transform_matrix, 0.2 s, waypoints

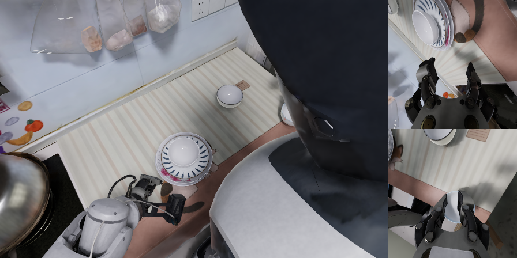R 298 -456 119, 47 37 -80, 38 -90 -20, 23. L 286 180 147, 35 -46 -82, -50 65 -57, 69. Camera 44 193 815, 44 -31 -84, -58 -81 0
right matrix: 0.796 0.380 0.471 0.298 0.212 -0.904 0.372 -0.456 0.567 -0.196 -0.800 0.119; gripper: 0.023
left matrix: -0.792 -0.501 0.350 0.286 -0.611 0.647 -0.456 0.180 0.003 -0.575 -0.818 0.147; gripper: 0.069

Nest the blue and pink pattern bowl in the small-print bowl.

right matrix: 0.801 0.359 0.478 0.291 0.194 -0.913 0.360 -0.485 0.566 -0.196 -0.801 0.118; gripper: 0.024
left matrix: -0.792 -0.501 0.350 0.286 -0.611 0.647 -0.456 0.180 0.002 -0.575 -0.818 0.147; gripper: 0.070
